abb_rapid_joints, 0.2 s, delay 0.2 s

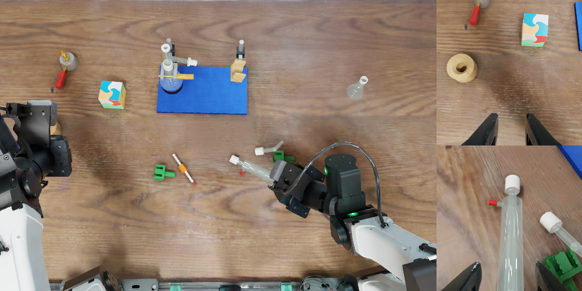R joints 14 78 12 20 -31 -43, 244 -106 50, 46 62 -63, 87 -45 20, 40. L joints 25 63 49 -39 16 20, 284 333 195, 64 1 -77, 0 -100 -1, 22. Camera 31 33 906, 32 -1 -95, -1 -100 1
T_ROB_R: MoveAbsJ [13.8,78.2,11.8,19.6,-30.5,-42.7], vmax, fine, tool0;
T_ROB_R: g_MoveTo 39.7;
T_ROB_L: MoveAbsJ [24.5,62.7,48.7,-39.1,15.9,20.5], vmax, fine, tool0;
T_ROB_L: g_MoveTo 21.6;

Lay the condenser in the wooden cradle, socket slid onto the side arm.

T_ROB_R: MoveAbsJ [14.4,82.7,11.6,25.3,-30.1,-42.3], vmax, fine, tool0;
T_ROB_R: g_MoveTo 40.1;
T_ROB_L: g_MoveTo 21.3;
